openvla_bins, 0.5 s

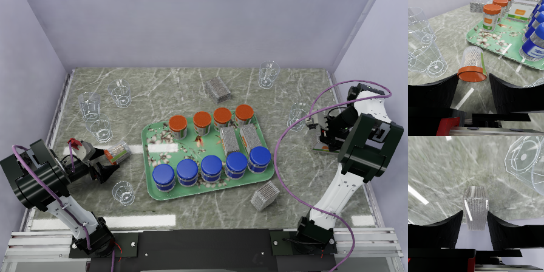R 453 21 1056, -29 48 83, 12 -84 53, 60. L -329 79 1026, 74 -45 50, 66 64 -39, 75. Camera 962, 2 -51 -86

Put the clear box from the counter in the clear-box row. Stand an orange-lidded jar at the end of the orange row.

127 129 127 127 127 128 0 128 128 127 127 130 126 75
